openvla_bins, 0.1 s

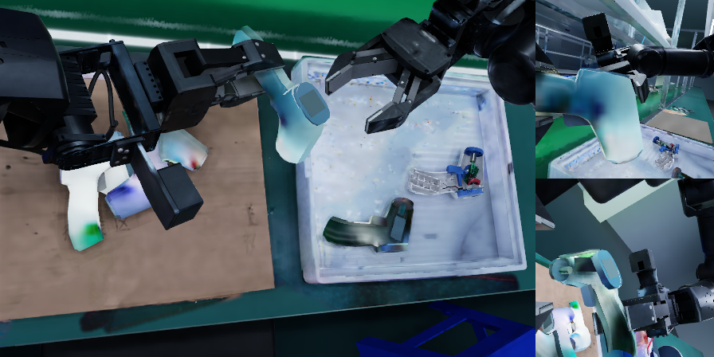R 97 -86 581, -79 58 -21, -61 -69 39, 65. L -7 -116 537, 83 -28 49, -37 39 84, 42. Camera 697, 34 -20 -92

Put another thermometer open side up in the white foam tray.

128 128 128 128 128 128 157 129 127 127 130 132 128 0
